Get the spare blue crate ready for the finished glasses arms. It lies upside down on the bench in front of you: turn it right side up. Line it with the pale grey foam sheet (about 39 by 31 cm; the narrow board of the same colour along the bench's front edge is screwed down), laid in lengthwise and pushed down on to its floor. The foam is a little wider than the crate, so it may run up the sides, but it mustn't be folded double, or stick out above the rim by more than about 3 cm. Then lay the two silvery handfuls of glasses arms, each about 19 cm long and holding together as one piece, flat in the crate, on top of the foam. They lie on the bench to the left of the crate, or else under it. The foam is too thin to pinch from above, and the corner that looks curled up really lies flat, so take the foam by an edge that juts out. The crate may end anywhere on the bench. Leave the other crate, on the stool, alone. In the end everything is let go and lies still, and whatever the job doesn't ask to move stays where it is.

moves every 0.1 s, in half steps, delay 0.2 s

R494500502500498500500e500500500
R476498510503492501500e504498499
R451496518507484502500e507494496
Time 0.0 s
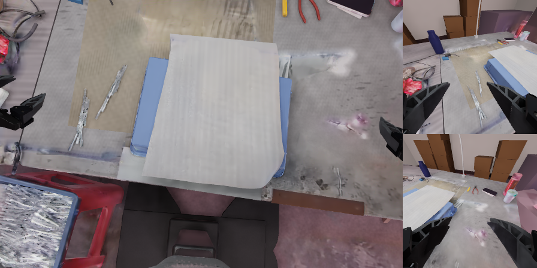C577 R608655299476556579596501528079e580642189 L408659315539560570588499452079e420644204

R425498523509476503500e511492494
R401498525511470507500e515490493
R379498521512466511500e518488492
R360496515513462515500e520484491
R345494503513460521500e524482490
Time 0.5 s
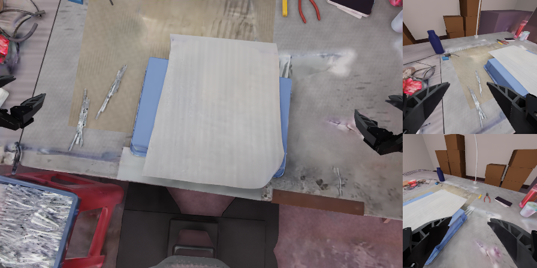C577 R587653305456546577587502549079e582640187 L408659315539560570588499452079e420644204

R336492489511460528500e524480490
R331490474509462535500e525480487
R333486461506468542500e525478487
R344482449499474549500e525476487
R360480439494478552500e525474487
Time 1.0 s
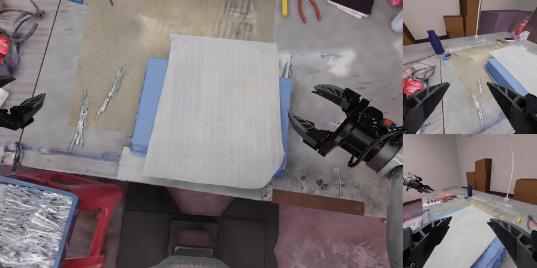C577 R546647303423518562564517575079e588635185 L408659315539560570588499452079e420644204

R377482435487486555500e526472489
R399490437477494558500e526472489
R419500441466500558500e526472489
R440516446458506552500e525470492
R458532449453512547500e525470492
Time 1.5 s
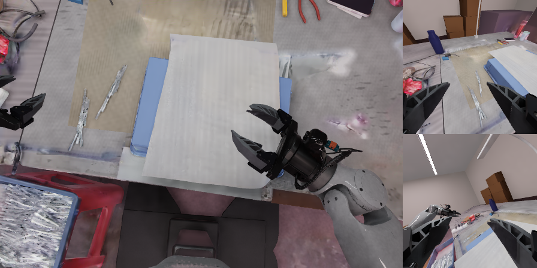C577 R518641289419482557540555574079e595628182 L408659315539560570588499452079e420644204

R471550451447516543500e523470492
R479568448441516537500e521472493
R487582443440518528500e519472494
R494592437439518520500e520472496
R496594430442516515500e518474496
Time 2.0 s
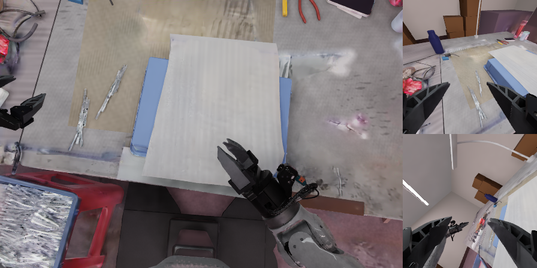C577 R512655279438487578521593532079e600622180 L408659315539560570588499452079e420644204

R499588427446514509500e514478497
R501580428451512506500e512480498
R502564436461510504500e510484499
R500546449473506503500e506490500
R500526468484502501500e504492499
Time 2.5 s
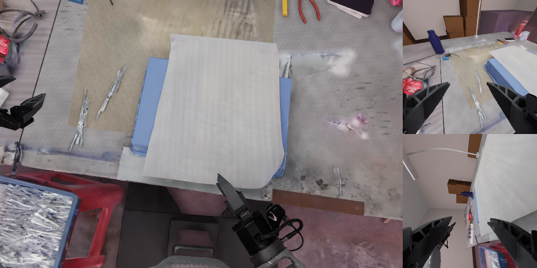C577 R513676262450520584513598485079e603617180 L408659315539560570588499452079e420644204

R501512485494500500500e502496499
R501502496
hold
hold
hold
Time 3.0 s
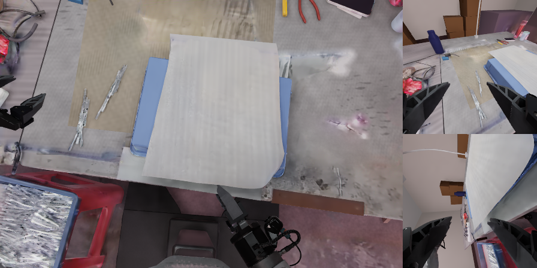C577 R513679258450525583513597478079e604616180 L408659315539560570588499452079e420644204

R498514501499500498481
R499524503499500498481
R497528503500500500490
R497528505
R497530505
R499518504
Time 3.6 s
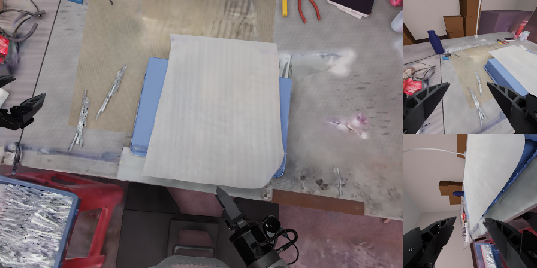C577 R513685259450526583513597478061e602618179 L408659315539560570588499452079e420644204

R497516505500500500485
R494522508500500500485
R495526510500500500492
R495526510
R496522508
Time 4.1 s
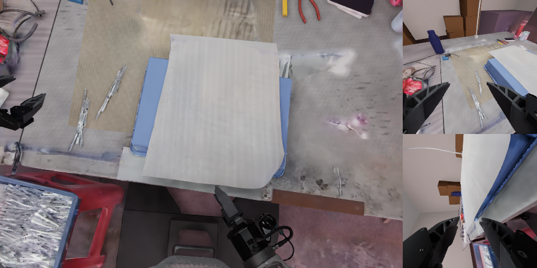C577 R512690260451527583514596477047e599622179 L408659315539560570588499452079e420644204

R493516511501500502494
R489512516501500502494
R489510518
R491510518
R494508513
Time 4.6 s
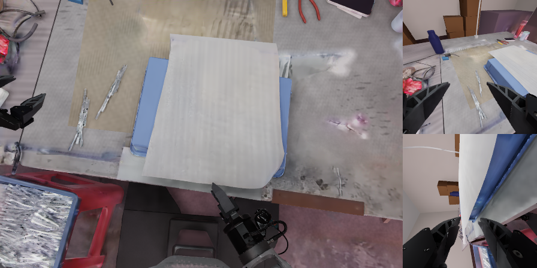C577 R511695262450526583513597477041e596626180 L408659315539560570588499452079e420644204

R493502511502500499483
R491500511500500500483
R492498513500500500491
R492498513
R491498511
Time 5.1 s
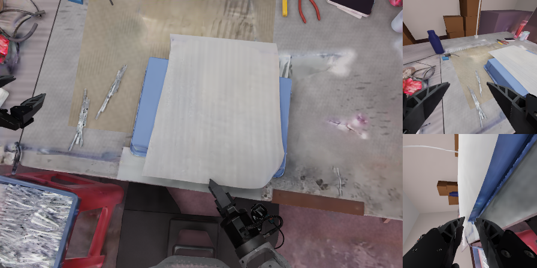C577 R509696266451526583513596477025e594629181 L408659315539560570588499452079e420644204

R493498511
R492498509
R492498509
R492498509
R493498511
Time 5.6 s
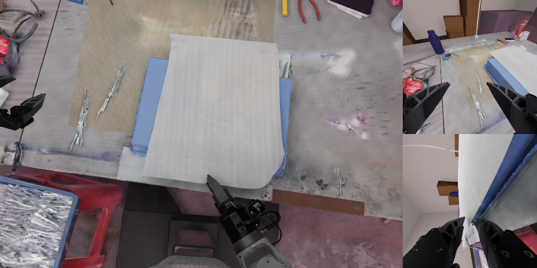C577 R508696268451526583513597477025e593630182 L408659315539560570588499452079e420644204

R493500511
R493500511
R492500509
R492498509
R494498508
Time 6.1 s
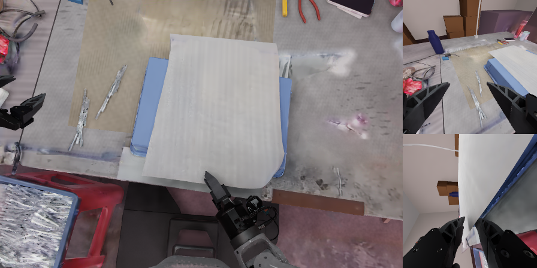C577 R506696270451526583513597477025e592631183 L408659315539560570588499452079e420644204

R497498505500500500476
R498498501500500500476
R498498501500500500489
R501508497499500498494
R501508497499500498494
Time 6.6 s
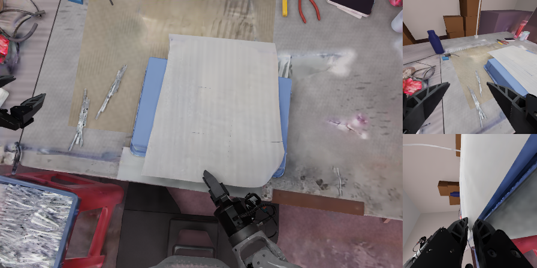C577 R505695271451525583512597478007e591632183 L408659315539560570588499452079e420644204

R501508497497500499494
R501508497
R501508497
R501508497
R501508497
R501508497
R501508497
R501508497
R501508497
R501508497
R501508497
R501508497
R501508497
R501508497
R511498515497502499494e505498503
R535468562501508502494e515494512
R566418617506514504494e529488524
R580362652511514507500e540480533
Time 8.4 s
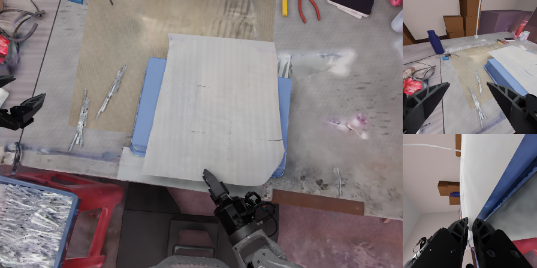C577 R508693276452525584511597477005e593631185 L408659315539560570588499452079e420644204

R573308655518510509500e547472539
R553268634525502511500e547468541
R525260593525492511500e544466538
R502278550523488505499e539466534
R487318517522486501499e530472526
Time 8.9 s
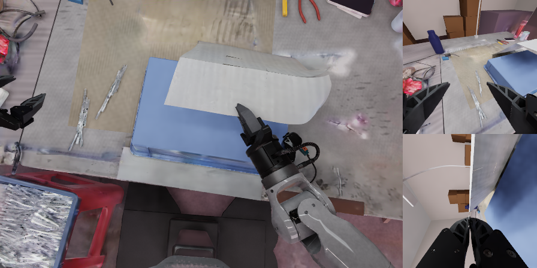C577 R523648309455513588502599487002e602625192 L408659315539560570588499452079e420644204

R484386501515490501499e518482515
R494450500506496500499e507492508
R497484499
R500492500
R500496500
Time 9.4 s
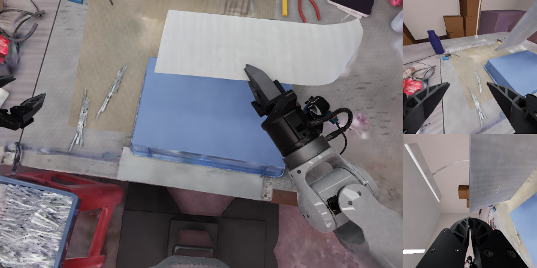C577 R521624311449505586502600496002e607621196 L408659315539560570588499452079e420644204

R499496498
R499496498
hold
hold
hold
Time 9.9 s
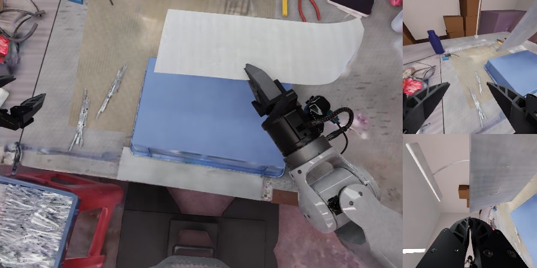C577 R521624311449504586502600496002e607620196 L408659315539560570588499452079e420644204

hold
R503502503e499502498
R516506509502500499499e498502494
R534514518501500497499e496502487
R555522526501500496499e494502481
R578524531e491502473
R601528530e489500468
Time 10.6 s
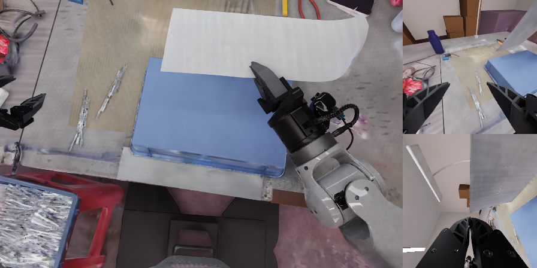C577 R526625314447504585504600498002e607620194 L408659315539560570588499452079e420644204

R621528523499504498499e490496463
R642528514499506498499e489494460
R656522501497506499499e488492458
R666516485498508501499e487490456
R670504471499510503499e487486456
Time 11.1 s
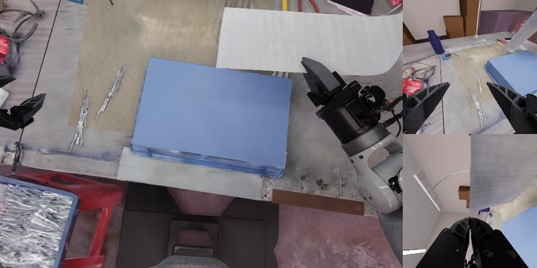C577 R556631317447504585504600498002e604619185 L408659315539560570588499452079e420644204

R666498455499510503499e487484456
R658486441501510502499e486482458
R645480435501510504499e487482462
R623476434501508504499e489482468
R598476440501508502499e491484473
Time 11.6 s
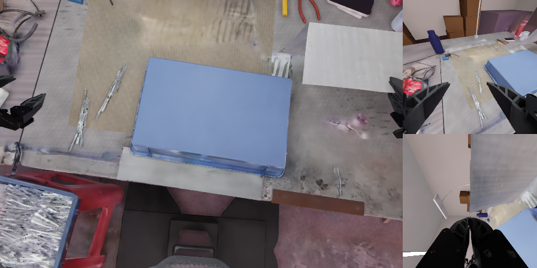C577 R595628305452501588501600499002e601616176 L408659315539560570588499452079e420644204

R573478453501506502499e493488479
R543488471e496494487
R519496487e496498495
R505500496
hold
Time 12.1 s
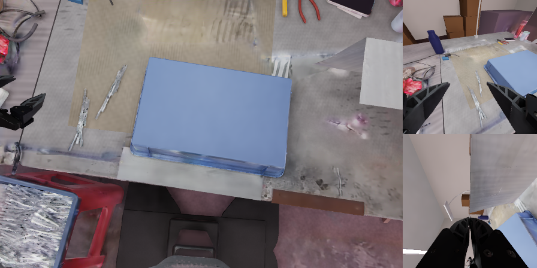C577 R610623295455500589500600500002e600613171 L408659315539560570588499452079e420644204

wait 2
R506510498500502500499e497502499
R516538499496508501499e497502499
R528578495491512503499e497502499
R533616485486514503499e498502501
R535648472483516499499e498502501
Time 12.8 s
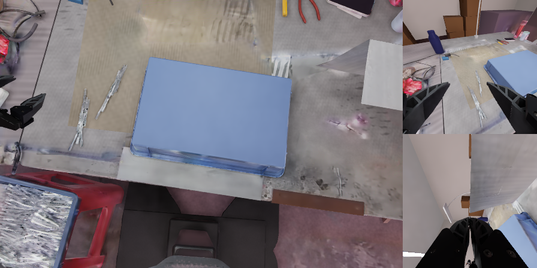C577 R613630294459502591499600498002e599613171 L408659315539560570588499452079e420644204

R527670453480514496499e500500500
R513682430477510493499e499500498
R496688406475504489499e497500497
R479676385475498489499e497500497
R461660372475490489499e497500497
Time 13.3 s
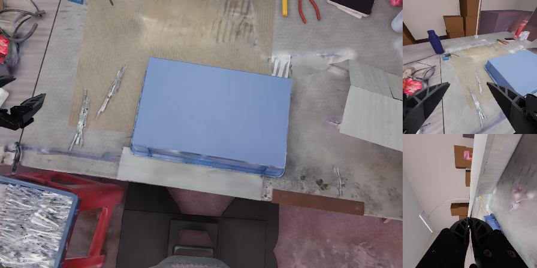C577 R618672281469518593505598482002e599614171 L408659315539560570588499452079e420644204

R451636365480484490499e497500499
R448610368482482491499e499500498
R448584380484480495499e499500498
R458556406487482498499e499500498
R477530444491490499499e499498498
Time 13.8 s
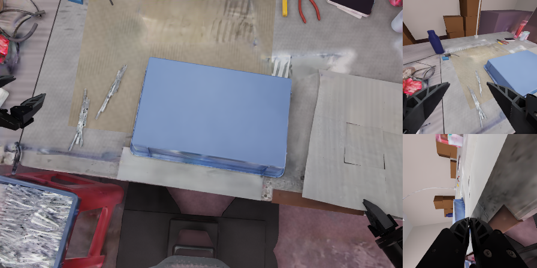C577 R606703248459536584517593468002e598614170 L408659315539560570588499452079e420644204

R491512478e500498500
R496510487
R496510489
R497510491
R497510491
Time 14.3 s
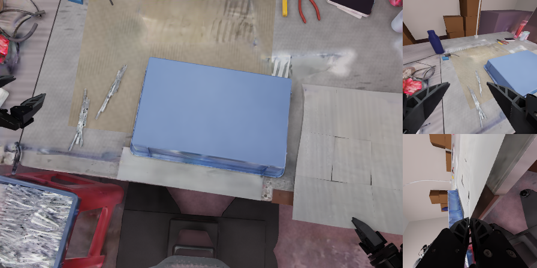C577 R604706242456538582518593467002e598614170 L408659315539560570588499452079e420644204

R497508492
R497508492
R498506494
R499504496
hold
hold
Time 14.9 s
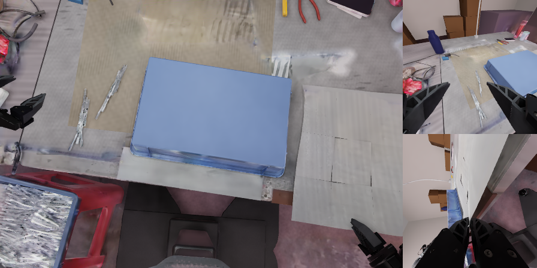C577 R603707242456539581519592466003e598614170 L408659315539560570588499452079e420644204

hold
R499508498
R499514498
R501514502
R499512504
R500510506
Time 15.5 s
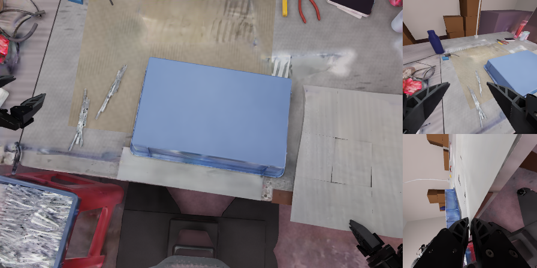C577 R603709241456540580519592465005e598615171 L408659315539560570588499452079e420644204

R501506508
R501506510
R503506509
R503502509
R503502509
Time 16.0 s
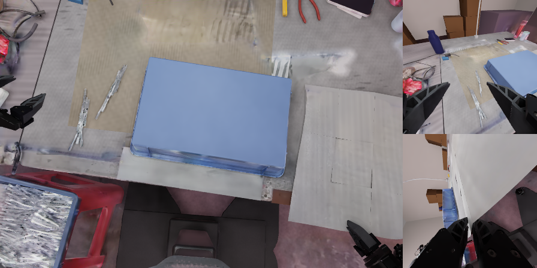C577 R603712240455540580519592464007e597618172 L408659315539560570588499452079e420644204

R503504508
R503506508
R503508508
R501508508
R501510508
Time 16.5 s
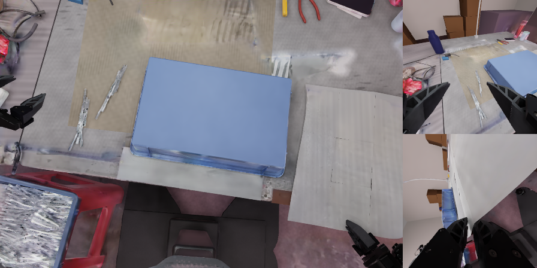C577 R603714240455540580518592465009e597620174 L408659315539560570588499452079e420644204

R500510506
R499506504
R499504504
R499502504
R497500505
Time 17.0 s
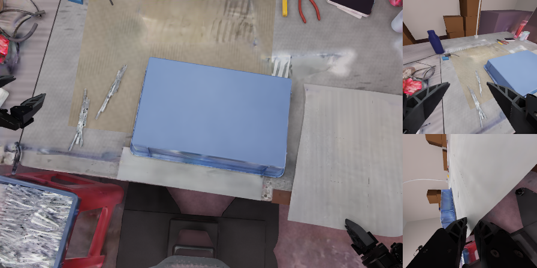C577 R604716241456539581518592465011e596622176 L408659315539560570588499452079e420644204

R497500505
hold
hold
hold
R501500502502500499514
R501500502502500499513
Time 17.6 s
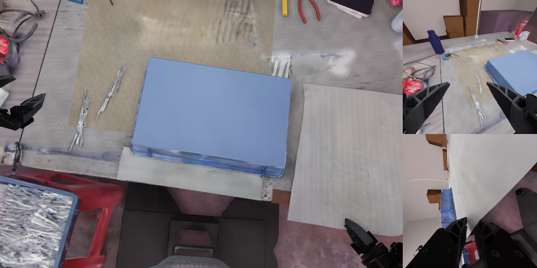C577 R603716241456539581519592465012e596622176 L408659315539560570588499452079e420644204

R500496506503502501509
R503490514
R503492509
R502494506
R499498492502500499505
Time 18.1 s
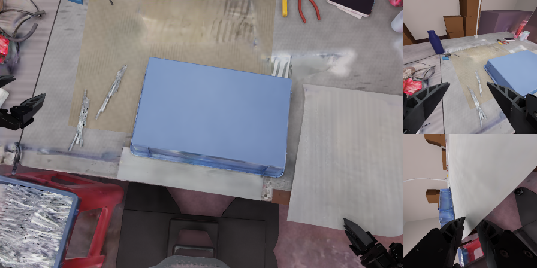C577 R603716241456540580519592465023e596622176 L408659315539560570588499452079e420644204

R497498478500500500505
R493502466
R493502466
R494502468
R493502466
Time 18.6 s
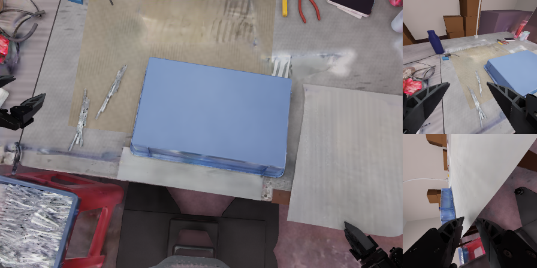C577 R602716237456539581519592466028e596622174 L408659315539560570588499452079e420644204

R493502473
R496490480500500500528
R498478488500500500528
R499472490498500501516
R499472490
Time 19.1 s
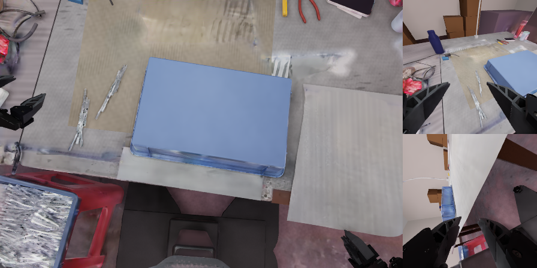C577 R601714232456539581519592466047e595620172 L408659315539560570588499452079e420644204

R496472489
R498470488
R499480490
R501482496499498498523
R500476500500500500523
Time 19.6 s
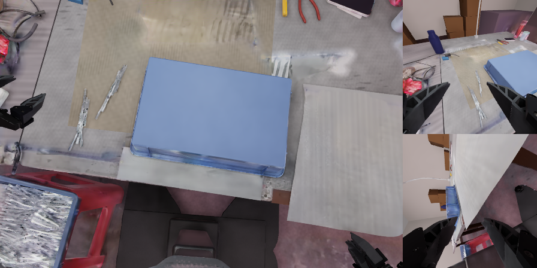C577 R601707230456539581518592465056e597612167 L408659315539560570588499452079e420644204

R501470502500500500512
R499470498
R500470500
R499472498
R499478498
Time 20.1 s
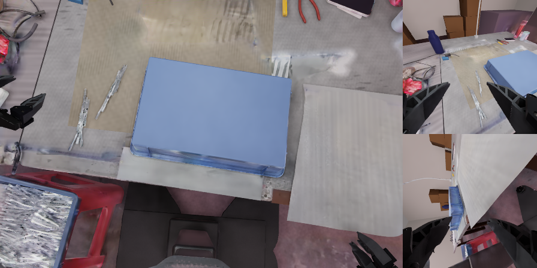C577 R601700231456539581519592466078e598606164 L408659315539560570588499452079e420644204

R499490496
hold
hold
hold
hold
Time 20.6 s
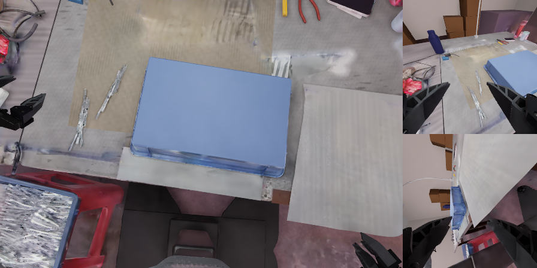C577 R601697231456539581519592466078e599603163 L408659315539560570588499452079e420644204

hold
R499502503501498497500e501500502
R492506507503492491500e503502503
R483512512507486483500e504504507
R477514520513480475500e506508511
R471516527516474467500e508510512
R469514534522472463500e509510516
R466510539528470463500e510512518
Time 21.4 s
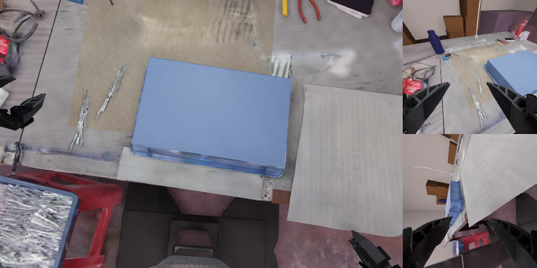C577 R597701234453542577541588477078e600603165 L408659315539560570588499452079e420644204

R463504542530468463500e510512518
R462496544534468463500e510510518
R460488543537470466500e510508518
R460486539534472470500e509506516
R463482534532476475500e509506514
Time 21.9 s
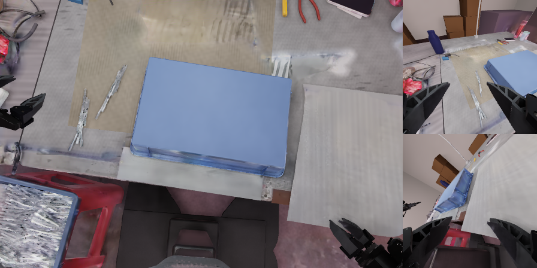C577 R589701244446538575571569517078e602605168 L408659315539560570588499452079e420644204

R468480530529480480500e506506513
R475486519523484486500e505506509
R483490512513490494500e503504508
R493496504504496499500e501502504
R497498503
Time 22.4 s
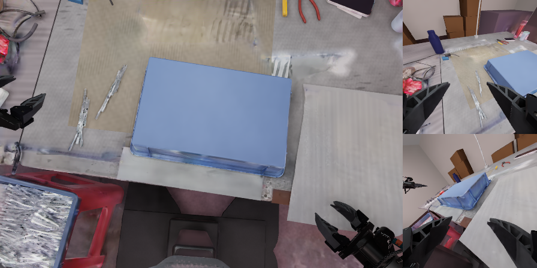C577 R582697250439531573576550541078e604606171 L408659315539560570588499452079e420644204

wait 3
R493506504503498497500e501504504
R479522513504492488500e502512512
R465538527506486479500e506520523
R451542544514480472500e508528535
R444536554522476470500e511532545
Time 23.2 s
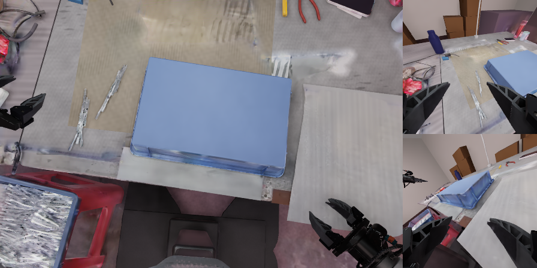C577 R579701251439534571577544546078e604608173 L408659315539560570588499452079e420644204

R442524561526474470500e512530549
R445512563529476473500e510524549
R451498556531478479500e508520544
R461492542527482485500e508514535
R478492528516490491500e505506522
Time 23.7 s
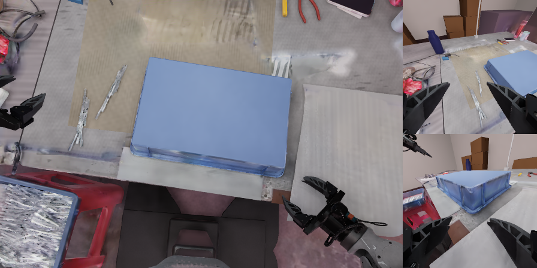C577 R564708265433536565572508569078e607614184 L408659315539560570588499452079e420644204

R489496512505496496500e503502509
R497500503
hold
hold
hold
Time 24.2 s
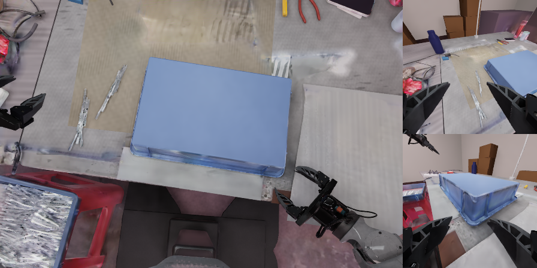C577 R562707269432534565569500572078e608615187 L408659315539560570588499452079e420644204

hold
L504504501e500500500
L513516500500508500500e499498498
L529534499502516499500e497498497
L541550497501522497500e496496493
L552564491501526497500e493494492
L561574486503530497500e492494490
L570582477504532494500e492492488
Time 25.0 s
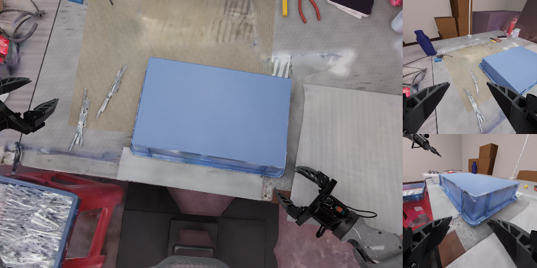C577 R562707269432535565569500572078e608616187 L416668314549558565580500440079e419644203

L574588469504530492500e491492486
L575590458505530490500e491492486
L576586449506528487500e492492488
L571582441504524488500e491492486
L565576436504522488500e492490488
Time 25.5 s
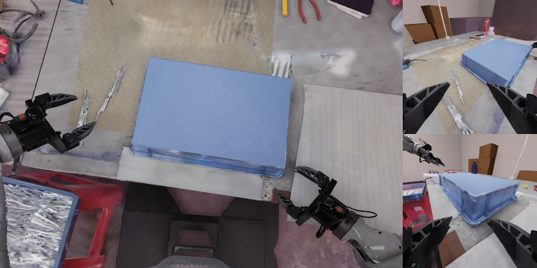C577 R562707269432535565569500572078e608616187 L435688307570549553560501420079e417642200

L558568434504518486500e491492491
L550560435504514488500e492492490
L541552438503512491500e494492489
L530540446501508491500e495494491
L520528460502504493500e496496493
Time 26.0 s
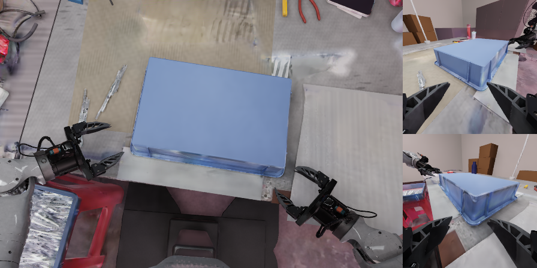C577 R562707269432535565569500572078e608616187 L449703291582537543546501411079e416640197

L510518473e497496497
L503508489e497498499
hold
hold
hold
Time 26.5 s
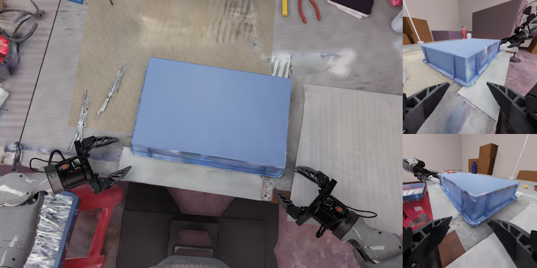C577 R562707269432535565569500572078e608616188 L452707286584534542545500411079e415639196

hold
R496500506 L508500504
R491502511 L515500508
R488502515 L518498509500502500500
R490500514 L516496509
R491500511 L516496509
R491500511 L515498508
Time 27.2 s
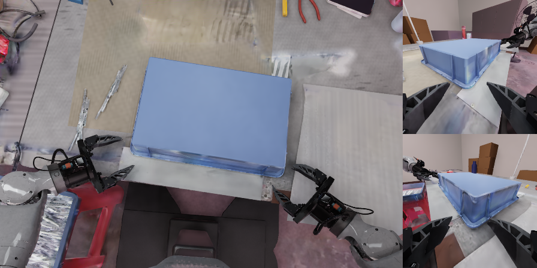C577 R560708271432535565569500572078e607617188 L454707287584535542544500410079e416639196

R491500509 L515498508
R491500509 L513498506
R492500509 L511498507
R492500509 L511498507
R496500506e492508494 L508498506
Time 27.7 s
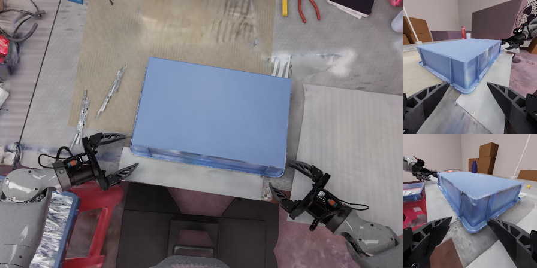C577 R558708273432535565569500572078e606619188 L457707288584535542544500410079e417640196

R495498504 L509498503
R494498502 L511498501
R492500501 L513498500
R490500501 L512500498
R490500501 L512502498
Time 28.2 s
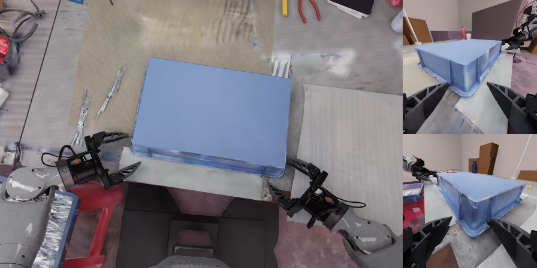C577 R556709274432535565569500572078e605620188 L459706289584534542544500410079e417640196

R489498499 L512502498
R487498500 L512500498
R487498500 L509500497
R489498497 L509500495
R488498496 L509500495
